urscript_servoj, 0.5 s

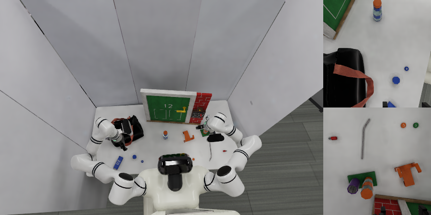R joints 42 78 -97 -110 -118 -108 51, 364 -236 250, 29 1 -96, -4 100 0, 60. L joints -34 -69 83 104 96 119 -147, 277 290 276, 2 -10 -99, -97 -25 1, 60. Camera -85 50 1371, 49 -1 -87, -6 -100 -2
servoj([0.7392, 1.3589, -1.6948, -1.9160, -2.0554, -1.8867, 0.8839]) # right
rq_move(0) # right
servoj([-0.5981, -1.2121, 1.4556, 1.8087, 1.6809, 2.0793, -2.5717]) # left
rq_move(0) # left

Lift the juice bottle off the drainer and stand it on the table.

servoj([0.1371, 1.4212, -1.7482, -1.8971, -2.3666, -1.1710, 0.3631]) # right
